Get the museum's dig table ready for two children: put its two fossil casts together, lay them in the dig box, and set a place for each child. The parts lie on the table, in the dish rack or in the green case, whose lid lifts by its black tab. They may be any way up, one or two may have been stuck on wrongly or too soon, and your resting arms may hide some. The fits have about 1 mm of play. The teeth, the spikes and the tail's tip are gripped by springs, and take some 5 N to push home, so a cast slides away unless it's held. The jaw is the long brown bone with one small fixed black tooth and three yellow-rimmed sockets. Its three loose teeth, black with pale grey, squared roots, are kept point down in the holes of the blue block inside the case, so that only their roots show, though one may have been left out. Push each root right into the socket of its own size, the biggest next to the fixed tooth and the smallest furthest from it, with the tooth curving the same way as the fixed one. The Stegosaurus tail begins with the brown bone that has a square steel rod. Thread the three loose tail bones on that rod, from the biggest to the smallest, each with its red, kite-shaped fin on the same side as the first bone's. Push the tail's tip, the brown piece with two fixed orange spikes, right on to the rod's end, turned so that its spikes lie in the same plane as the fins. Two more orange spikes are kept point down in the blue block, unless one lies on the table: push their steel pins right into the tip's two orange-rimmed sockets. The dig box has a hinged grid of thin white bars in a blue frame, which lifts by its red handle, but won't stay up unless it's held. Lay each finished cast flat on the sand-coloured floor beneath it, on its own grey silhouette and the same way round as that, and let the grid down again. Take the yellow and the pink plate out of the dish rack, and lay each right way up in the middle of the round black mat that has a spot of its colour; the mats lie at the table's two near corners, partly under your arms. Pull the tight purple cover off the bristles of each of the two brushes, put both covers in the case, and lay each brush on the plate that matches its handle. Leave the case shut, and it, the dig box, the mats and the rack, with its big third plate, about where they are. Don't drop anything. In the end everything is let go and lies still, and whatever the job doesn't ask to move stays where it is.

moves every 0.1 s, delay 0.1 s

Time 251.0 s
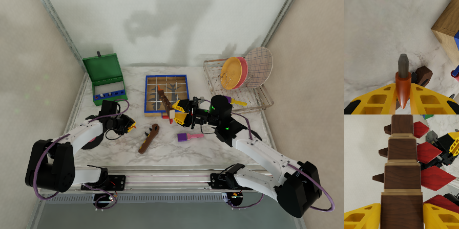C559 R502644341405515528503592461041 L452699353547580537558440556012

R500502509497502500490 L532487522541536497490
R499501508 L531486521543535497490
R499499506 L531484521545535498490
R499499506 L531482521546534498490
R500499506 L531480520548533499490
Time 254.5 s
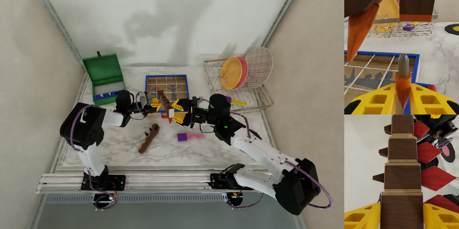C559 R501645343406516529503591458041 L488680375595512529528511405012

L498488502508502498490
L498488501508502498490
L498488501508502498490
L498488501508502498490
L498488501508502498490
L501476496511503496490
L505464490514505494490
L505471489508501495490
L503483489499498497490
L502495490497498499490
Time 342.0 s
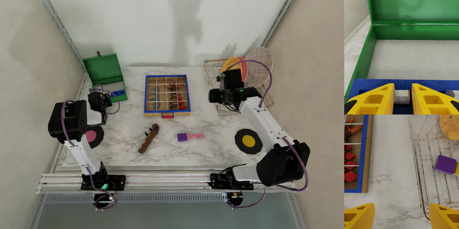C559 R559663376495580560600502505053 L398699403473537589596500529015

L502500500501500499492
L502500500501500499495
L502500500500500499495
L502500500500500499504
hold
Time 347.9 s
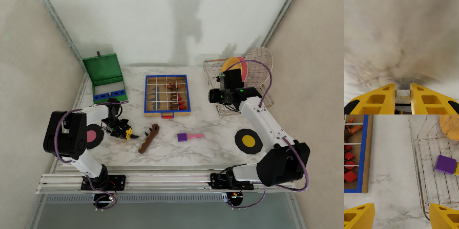C559 R559663376495580560600502505053 L445713342535593490529499596014

L500500498499501500518
L500500498499501500512
L500501497
L500501497
L500501497
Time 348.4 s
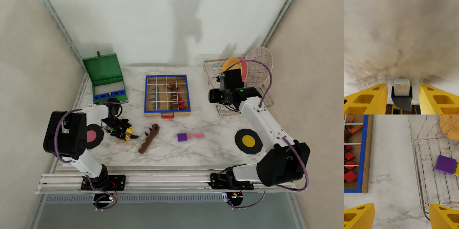C559 R559663376495580560600502505053 L445713342535593490529499596030

L497479492498501500500
L493458488496501499500
L489455498504506505500
L487460508512511511500
L482474520519514519505
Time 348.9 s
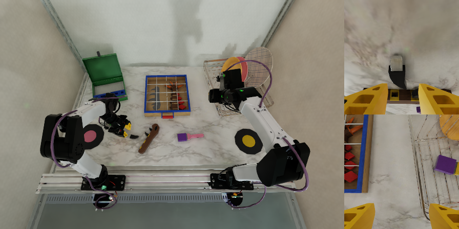C559 R559663376495580560600502505053 L443703344534594494531495595030

L477482531524516524505
L473488533526518528506
L470490536529519529500
L470486542532519530505
L470484545533519530500
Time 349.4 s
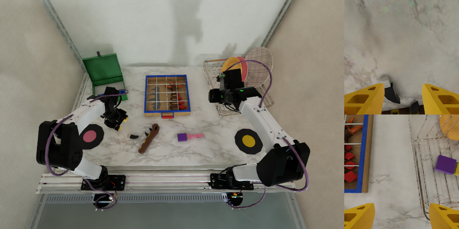C559 R559663376495580560600502505053 L435699354508599514552484584037

L468481547534518531504
L466477550535517531500
L467473552536517531505
L468468554538517531500
L470469555537518531505
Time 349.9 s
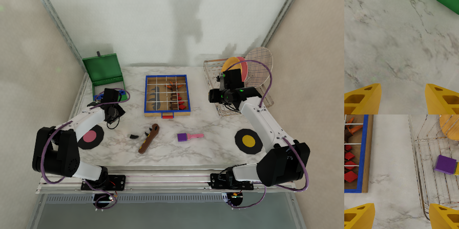C559 R559663376495580560600502505053 L425696368483587547576481562044

L470469555537517531500
L475465555538519529500
L480464554538521527500
L483470552534518524500
L486472552531516520500
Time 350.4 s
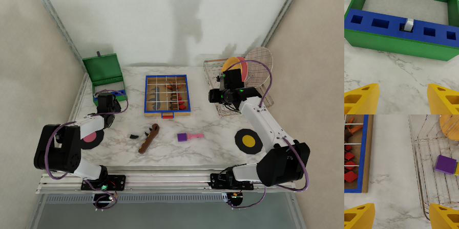C559 R559663376495580560600502505053 L415694383475560576592491538047

L493472549527512514500
L496472544524509509500
L499469535520506505500
L500468529518504503500
L500470520516502500500
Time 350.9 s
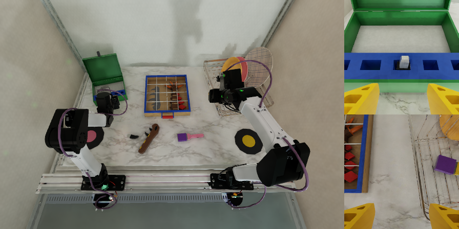C559 R559663376495580560600502505053 L412695397476543587596499527047

L500476514513501499500
L500479510511502499500
L500479510510502500500
L496485507507500501500
L493490504504498503500
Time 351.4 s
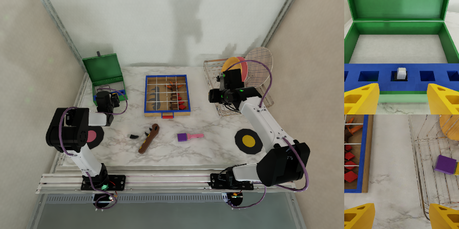C559 R559663376495580560600502505053 L412694398476541588596499526047

L493490504504498502500
L494490504505499502500
L495490505505499502500
L495490505505499502500
L495490504505499502500
L495490505505499501500
L495489505505499501500
L495489505505499501500
L495489505505499501500
L496489505505499501500
L496489505505499501500
L496490504505499501500
L497490504505499501500
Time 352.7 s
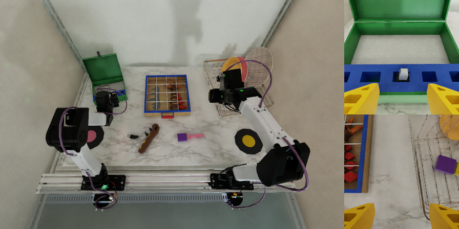C559 R559663376495580560600502505053 L411694398476541588596499527047

L497490504505499501500
L494491512507498502500
L491492519509497503500
L492495523509499502500
L495494522510501501500
L496492520510501500500
L499492520510502500500
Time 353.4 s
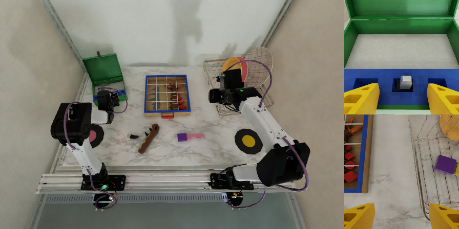C559 R559663376495580560600502505053 L409698403474541588596501528047

L500489515509502499500
L501488511509501498500
L501488507507502499500
L501488506507502500500
L499493504504501500500
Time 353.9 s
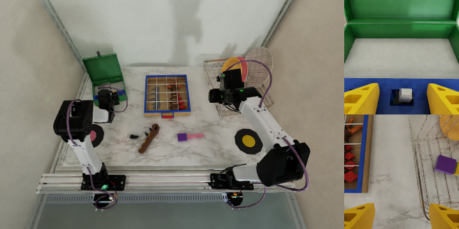C559 R559663376495580560600502505053 L409699406474539588596500528047

L498497501502499501500
L498497501
L499497502
L499497502
L499497502
L499497502
L499497502
L499497502
L499497502
L499497502
L499497501
L499497501
L499497501
L499498501
L500499500501500500494
L500500500500500500494
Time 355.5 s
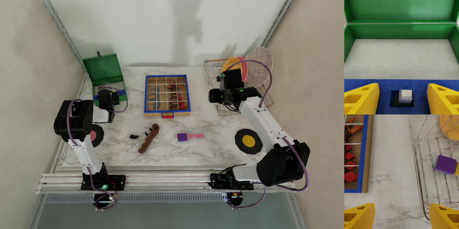C559 R559663376495580560600502505053 L409699406474538589596500528046

L500500500500500500488
L500500500500500500488
L500500500500500500488
L500500500500500500488
L500500500500500500488
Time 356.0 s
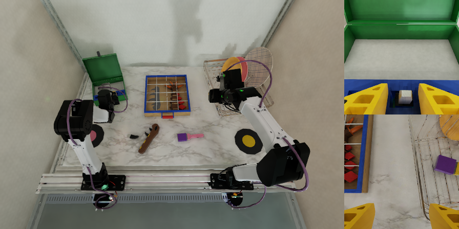C559 R559663376495580560600502505053 L409699406474538589596500528025

L500500500500500500488
L500500500500500500489
L500500500500500500491
L500500500500500500493
L501500500500500500494
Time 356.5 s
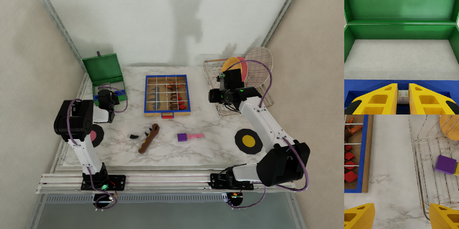C559 R559663376495580560600502505053 L409699406474538589596500528011

L500500499500500500495
L500500499500500500495
L501500499500500500504
hold
hold
hold
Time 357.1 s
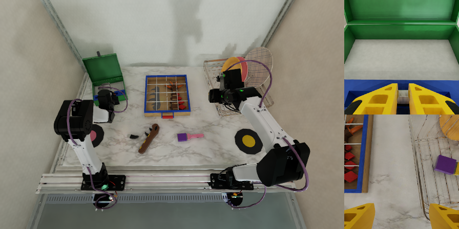C559 R559663376495580560600502505053 L409699406474538589596500528010

L503482499
L505463499
L504449498500500498500
L505436498502500498500
L507445486498497493500
L509462473491493489500
L512490452481488481500
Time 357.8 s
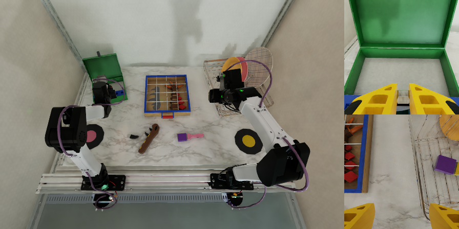C559 R559663376495580560600502505053 L409681404473540588595497530011

L513508437474484476500
L516521426469483471500
L518526420466482468500
L516526417466480467500
L516524416466478466500
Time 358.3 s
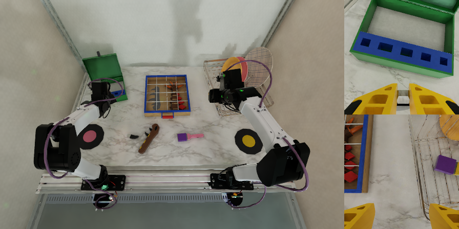C559 R559663376495580560600502505053 L413685385475569568586484548011

L518521415467478466500
L520518414467478466500
L522520409465477466500
L524522404463477466500
L527520405464477466500
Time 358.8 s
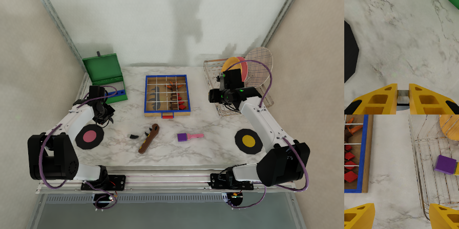C559 R559663376495580560600502505053 L418693359493594532564480574011

L529518404463477466500
L531515406463478465500
L532511409464478465500
L529518428472484471500
L526524445479489476500
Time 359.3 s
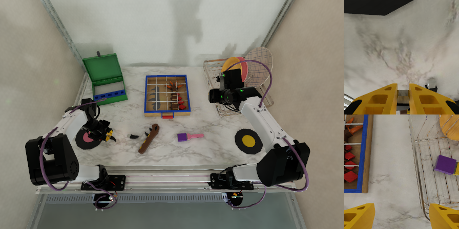C559 R559663376495580560600502505053 L423702333523597499536492593011

L522526464486494483500
L517528476491496488500
L513520486495498492500
L511513489497498493500
L510507490497498494500
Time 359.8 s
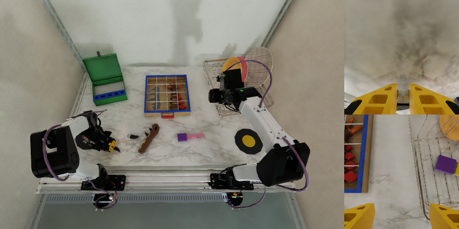C559 R559663376495580560600502505053 L426712324535593489529500596011

L510504487496499494500
L510502484495498494500
L510502484494497494500
L510502484494497494500
L510502484494498494500
L506500489496499497500
L502498495498500499500
L502499495
L502499494
L502498494
L502499494
L502498495
L502498494
L502498494
L502498494
L502498494
L502498495
L502499494
L502499494
L502499494
L502499494498500499518
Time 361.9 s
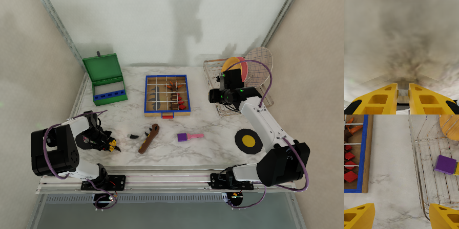C559 R559663376495580560600502505053 L426713325536593491529498596011

L502499495498500499518
L502499494497500499513
L502499492497500499500
L502499492497500499500
L502499492497500499500
R483502495502485498500 L501485489495500498500
R465503489505469497500 L501470486494500497500
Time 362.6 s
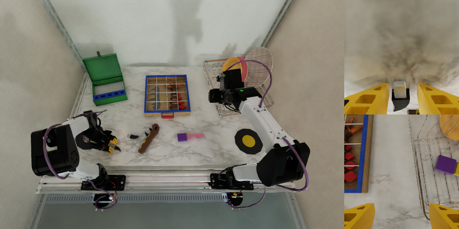C559 R559663376495580560600502506053 L426713326536593492529497596027

R453514485503458495500 L499465487494500497500
R446521483501453494500 L499465487495501497500
R445519483502452494505 L501475483494501497500
R447519483502452494505 L503482481493501497500
R448518480500452493505 L505487482493500498500
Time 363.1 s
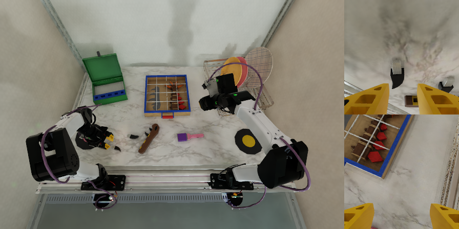C559 R544668371475581553587495549056 L424705327536593493529496596027

R449516478499452493500 L505488485494498499500
R450514477499452493500 L504490487495499499500
R451511476500452494500 L504490488495499499500
R452512474499452494500 L502495494498500500500
R453515471498452494500 L499499500500500501500
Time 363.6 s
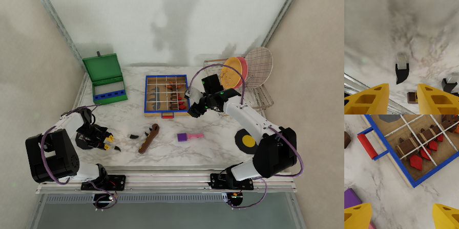C559 R526674366458584535547488587060 L424704326537593491529497596027

R454517470497452494505
R456517469496452494505
R458517468495452493505 L501498498
R459517466495453493500 L501498497
R461517464494453493500 L502498497
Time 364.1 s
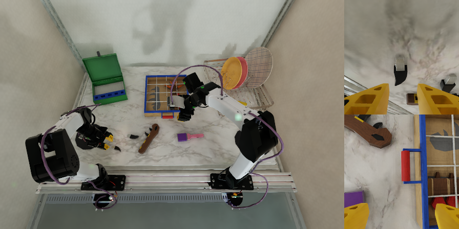C559 R507679362453588510492484598066 L424704327536593492529497596027

R464518462493453492500 L502498497
R468519464493453489500 L502498497
R473522465494454487500 L501498497
R475522463493454486505 L501498497
R478521463493455486505 L501498497
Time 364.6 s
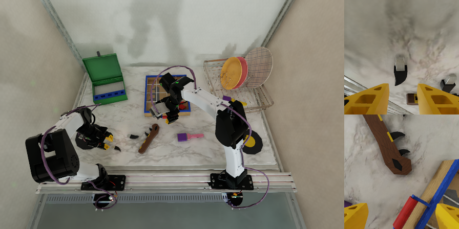C559 R488684356462592489440484578068 L424704327536593492529497596027

R485526464492461485500 L502498497
R493531465491467485500 L502498497
R504539468490480485500 L501498498
R510544474490491486500 L501498497
R514536478491497488500 L501498498
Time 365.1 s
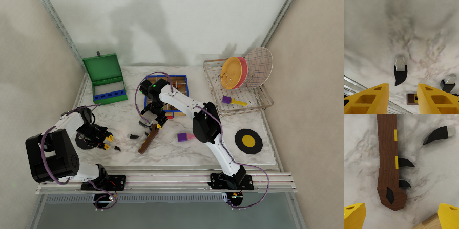C559 R476693350476594476413490549071 L424704327536593492529497596027

R513530482492498490500 L501498498
R509522485494497492500 L501498497
R507519486495496494500 L501498497
R508517485494496494500 L501498497
R508516485494497493500 L502498497
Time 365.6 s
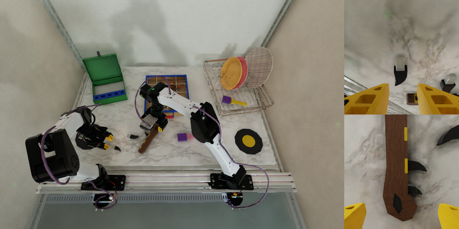C559 R477698349480595474412494548071 L424704327536593492529497596027

R505511488495499494500 L502498497
R502508491496500495500 L501498498
R502507491496500495500 L501498498
R503507490496499495500 L501498497
R505509488495499495500 L501498498
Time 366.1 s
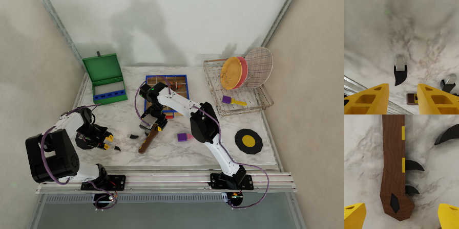C559 R476698350479595475412493547071 L424704327536593492529497596027

R506510488495499494500 L501498497
R506510488495499494500 L501498498
R506510488495499494500 L501498498
R506510487495499494500 L501498497
R506510487495499494500 L501498497
R506509488495499495500 L501498498
R506508489495500495500 L501498497
R507508490495500495500 L501498498
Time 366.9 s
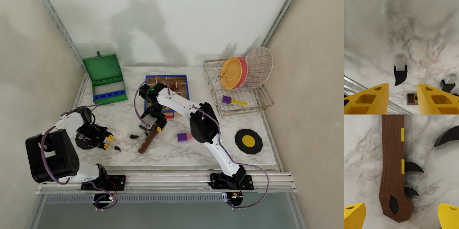C559 R476698349480595475412494547071 L424704327536593492529497596027

R507508490495500495500 L501498498
R507508490495500495500 L501498497
R507508490495500495500 L501498497
R507508490495500495500 L501498498
R507507490495500495500 L502498497
R506505490496500495500 L501498498
R505502492497500496500 L501498498
R504500494498500497500 L501498498
R504499495 L501498497
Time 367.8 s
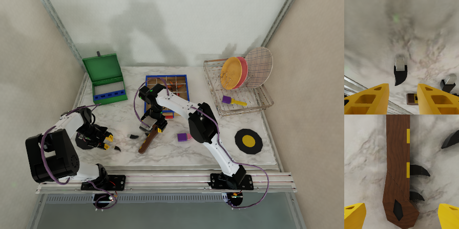C559 R477700348482595473412497547071 L424704327536593492529497596027

R504499496 L501498498
R504500496 L501498497
R503500496 L501498498
R503500496 L501498498
R503500496 L501498497
R504499497 L501498497
R504499497 L501498497
R503500497 L501498497
R502500498 L501498497
